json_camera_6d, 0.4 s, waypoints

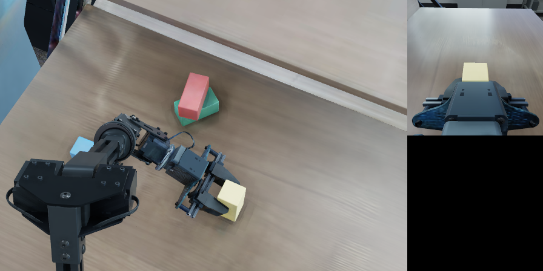R 25 81 864, 81 55 22, -43 80 -43, 29. Camera 851, 0 -46 -89
{"arm": {"position": [0.025, 0.081, 0.864], "rotation": [0.408, -0.252, -0.877, -0.426, 0.798, -0.427], "gripper": 0.029}}

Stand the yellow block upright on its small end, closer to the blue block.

{"arm": {"position": [0.025, 0.084, 0.871], "rotation": [0.408, -0.250, -0.878, -0.425, 0.800, -0.424], "gripper": 0.000}}
